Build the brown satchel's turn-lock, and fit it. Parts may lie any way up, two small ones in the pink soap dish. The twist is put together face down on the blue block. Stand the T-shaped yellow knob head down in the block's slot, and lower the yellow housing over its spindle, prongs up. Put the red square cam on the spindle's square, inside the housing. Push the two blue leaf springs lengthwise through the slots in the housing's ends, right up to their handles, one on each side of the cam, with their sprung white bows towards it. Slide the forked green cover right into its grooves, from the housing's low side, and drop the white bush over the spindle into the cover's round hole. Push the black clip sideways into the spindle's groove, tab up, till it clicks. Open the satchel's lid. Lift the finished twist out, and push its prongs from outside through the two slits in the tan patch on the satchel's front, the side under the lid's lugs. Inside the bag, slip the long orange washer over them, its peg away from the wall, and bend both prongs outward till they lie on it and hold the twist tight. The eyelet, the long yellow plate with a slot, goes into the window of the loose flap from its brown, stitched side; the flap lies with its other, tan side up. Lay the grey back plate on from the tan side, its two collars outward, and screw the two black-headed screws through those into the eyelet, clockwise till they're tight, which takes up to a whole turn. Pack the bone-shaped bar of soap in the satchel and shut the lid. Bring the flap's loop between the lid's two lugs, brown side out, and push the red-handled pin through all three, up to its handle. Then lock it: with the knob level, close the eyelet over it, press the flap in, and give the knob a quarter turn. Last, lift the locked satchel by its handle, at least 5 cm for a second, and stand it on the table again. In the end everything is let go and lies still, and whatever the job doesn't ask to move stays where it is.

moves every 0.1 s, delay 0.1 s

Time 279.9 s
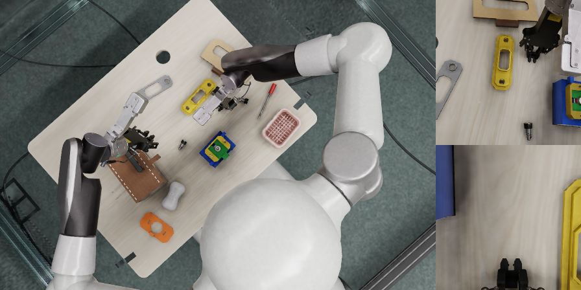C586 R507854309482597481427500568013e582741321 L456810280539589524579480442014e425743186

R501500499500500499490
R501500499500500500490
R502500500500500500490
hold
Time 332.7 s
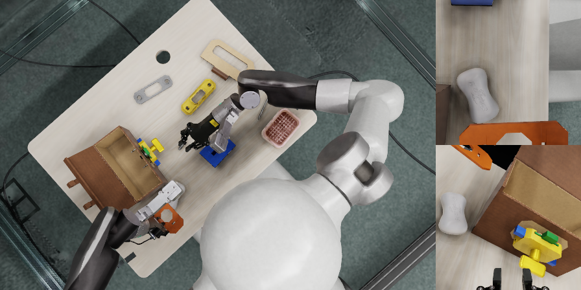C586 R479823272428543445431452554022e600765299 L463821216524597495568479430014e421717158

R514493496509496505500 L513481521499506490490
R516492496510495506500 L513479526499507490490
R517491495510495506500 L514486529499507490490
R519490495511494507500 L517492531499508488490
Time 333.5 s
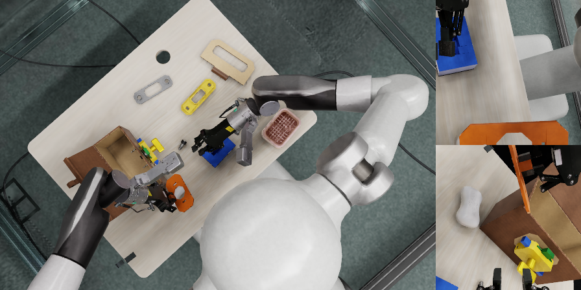C586 R490816268427544447436429529022e611757300 L473813235550586486546460421014e418718179

R510497497504498502500 L509506513499504494490
R505499500 L507506510499503496490
L507505511499503495490
L508506511499503495490
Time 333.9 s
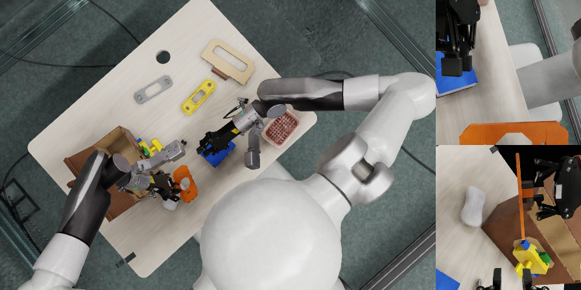C586 R493815267427545448437426524022e614754300 L477816241556581481538455419014e419722189

L506505509499503496490
L506504507499502496490
L505503506499502497490
L504503505499502497490e504497515
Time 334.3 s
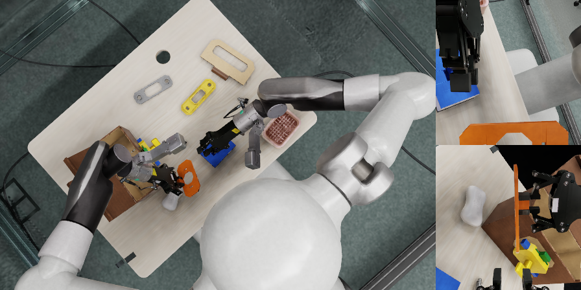C586 R493815267427545448437426524022e614754300 L479817245560577479533452419014e421724195

L504503506500502497490e504495516
L501504506500502498490
L502502503
L502501500
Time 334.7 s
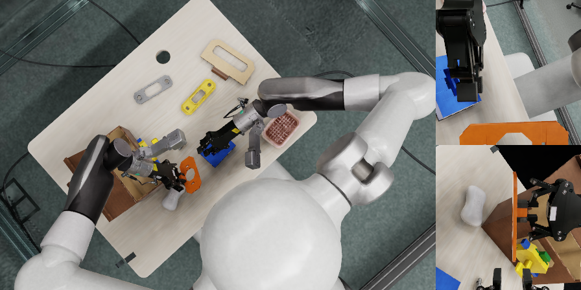C586 R493815267427545448437426524022e614754300 L480818248562575477529451418014e422724200

hold
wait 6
R493502492
R488504486501500500500
R488503485
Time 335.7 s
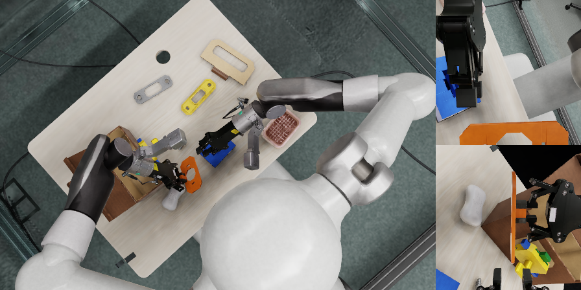C586 R492815266427545448437426523022e613755300 L480818248562575477529450418014e422724201

R490502489
R491504492
R492505493
R494504495
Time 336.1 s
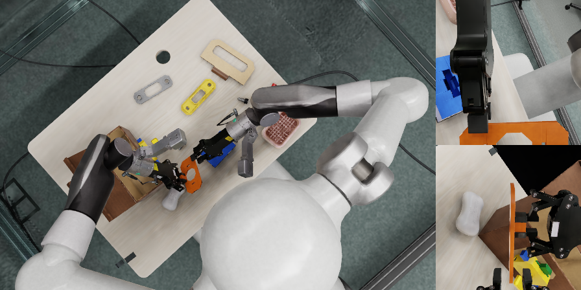C586 R488816261427545448438425523022e611759298 L480818248562575477528450418014e422724201

R495503496
R495504497
R494505496
R494505496
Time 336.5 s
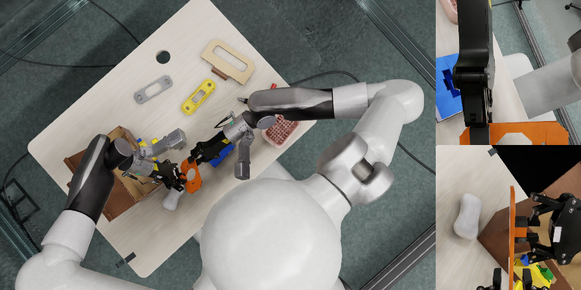C586 R486818260427545448438425523022e609761298 L480818248562575477528450418014e422724201

R496503498
R498502499500500499478
R500501500501500499478
R500501500500500500488
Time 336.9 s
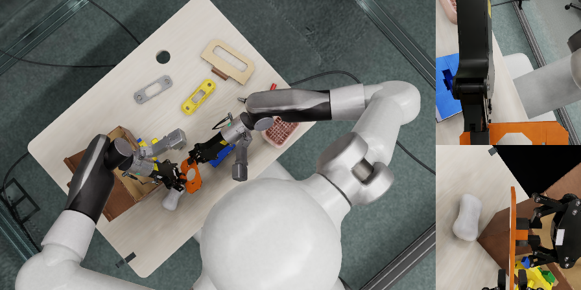C586 R485819259427545448437426523008e608762297 L480818248562575477528450418014e422724201

hold
hold
hold
hold
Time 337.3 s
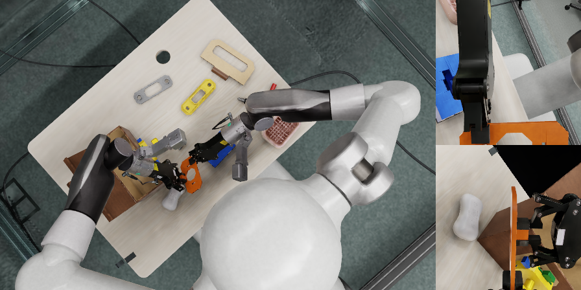C586 R485819259427545448437425523004e608762297 L480818248562575477528450418014e422724201

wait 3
L500500500500500500514
L500500500500500500514
L500500500500500500512
hold
hold
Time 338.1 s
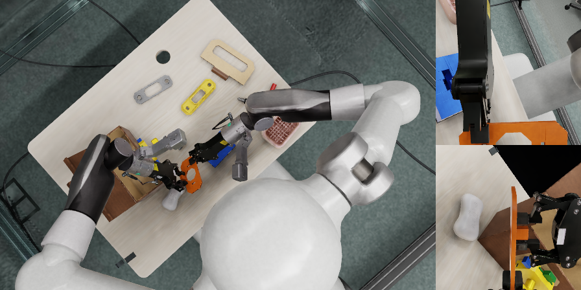C586 R485819259427545448437426523004e608762297 L480818248562575477528450418026e422724200

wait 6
L491490503
L483480507
L482476513507500498500
L488478515514501495500
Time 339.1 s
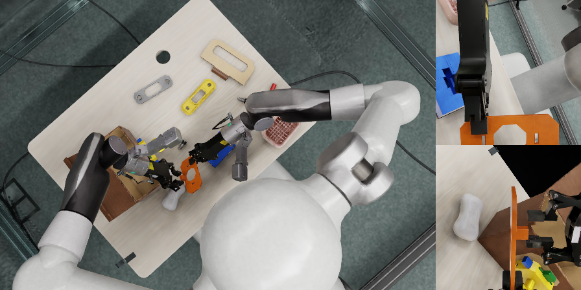C586 R485819259427545448437425523004e608762297 L477814249563574477527451417026e422722199

L494482512517501493500e494488482
L498486511518501493500e495490482
R502495500492501498497 L498487509518502493500
R505491500485502496497 L499487510518502493500
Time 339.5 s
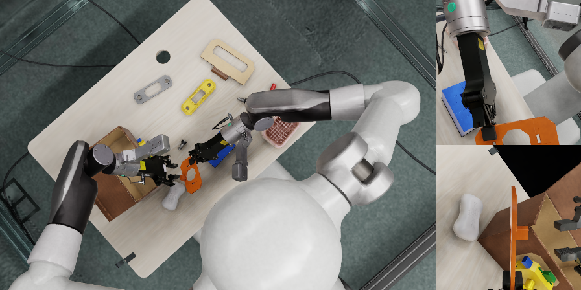C586 R485818258427544447437426525004e608762297 L476807254570571492521470407026e420718192

R507491504483502495497 L500488510518502492500
R508492505482502495497 L501488510517502492500
R507492505482503495497 L500488510517501492500
R508492505483503494497 L499488510518501492500
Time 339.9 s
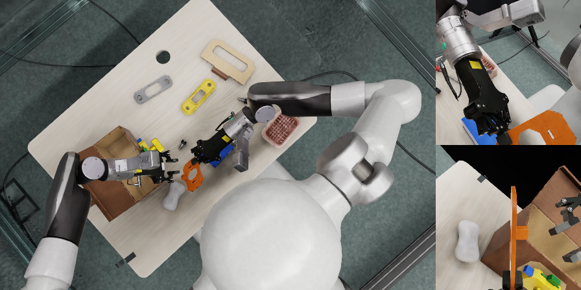C586 R487813258428534439434440545004e608761298 L476801258578563507515493401026e419720186

R508492504483503495497 L499488509518501492500
R508492504482503495497 L499488510518501493500
R508493503482502495497 L499488510518502493500
R509493502482502495497 L500488510517502492500
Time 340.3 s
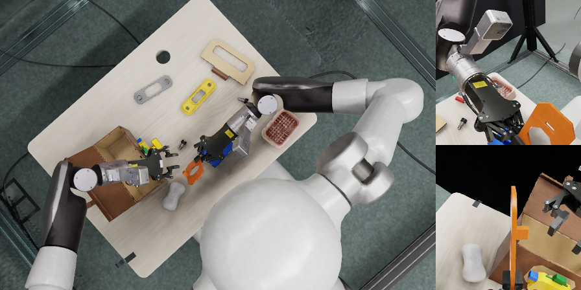C586 R490808259428522434432459561004e609760298 L477796261584550519512518402026e419723181

R509493502482503494497 L500489510517501492500
R509493502482502494497 L500489510518501492500
R509494502482502494497 L500489510517502492500
R508493502482503495497 L501489510517502492500
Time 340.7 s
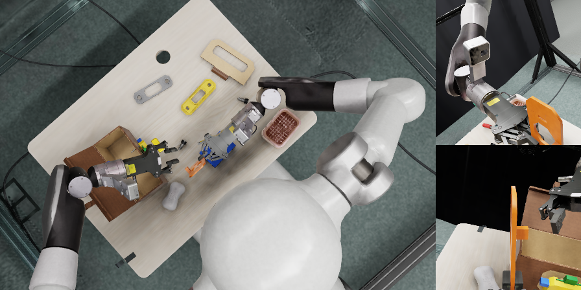C586 R492804260427509433432482571004e610760298 L477791265590534528512541410026e420728180

R509493501482503495497 L502488510518502492500
R509494501482502494497 L501488510518502492500
R509494502481502494497 L500493507510501496500
R509493502481502495497 L500499503e504514496
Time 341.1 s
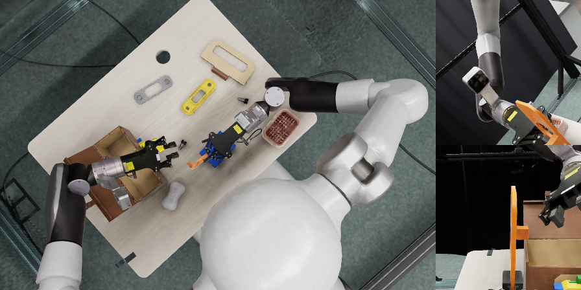C586 R495799261424496435435507576004e611759297 L477786268594518531515560421026e421734182

R509493501482502494497 Le504513493
R509493501482502494497
R509492500482502495497
R509492500481503495497
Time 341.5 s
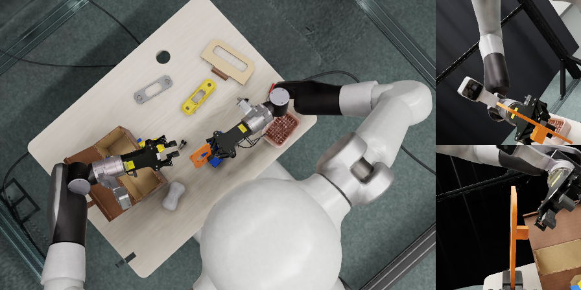C586 R497795262421485440439531572004e613759296 L478786269594517531515561422026e422737181

R509492500481503495497
R509492500481502494497 Le503509496
R508492500483501495497 Le504510495
R508494500486501496497
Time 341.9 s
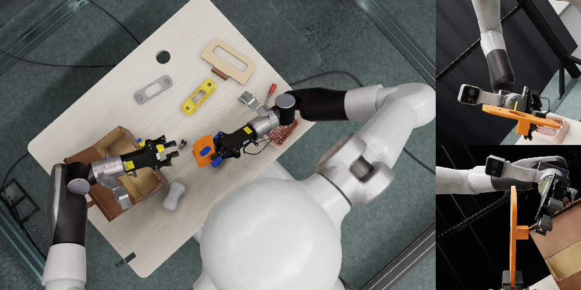C586 R500791263418475449445554563004e616758294 L477786269594517531514561422026e423739181

R506495499488501497497
R506495499489501497497
R506495500489502497497
R506496500489502496497
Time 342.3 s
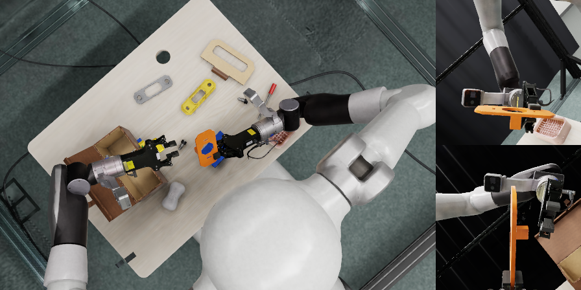C586 R502788264415470456448567554004e618757293 L477786269594517531515561422026e423740180

R505497499492501497497 Le503507498
R503499499497500499497 Le503507498
R502501499e502501496
hold
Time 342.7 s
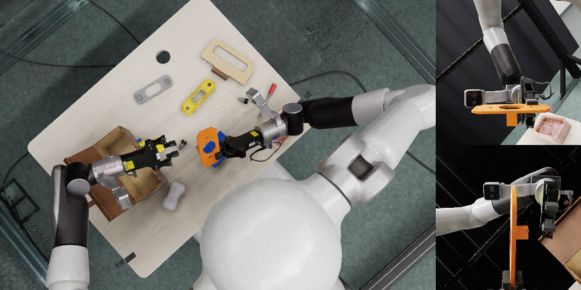C586 R503787264414469459451573548004e620756293 L477786269594517531515561422026e424741179

hold
hold
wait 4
L511495498
L522490495
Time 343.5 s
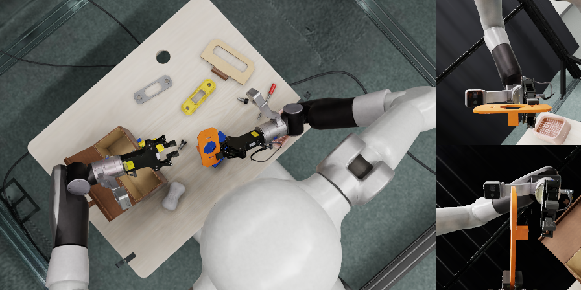C586 R503787263414469459451573548004e620756292 L478785269593517531515561422026e424741179

L525487495
L521490496
L516492497
L513496499
